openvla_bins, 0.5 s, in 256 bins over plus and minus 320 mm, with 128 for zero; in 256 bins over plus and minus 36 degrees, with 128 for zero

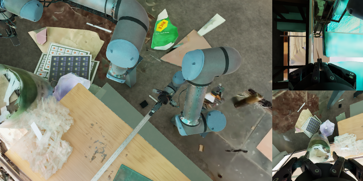R -590 -256 839, -36 31 88, 48 87 -11, 88. L 95 153 1135, -66 72 -21, 6 -23 -97, 4. Camera 1968, 0 -17 -99

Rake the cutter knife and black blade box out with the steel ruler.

128 128 128 128 128 128 254 124 135 143 136 135 127 0
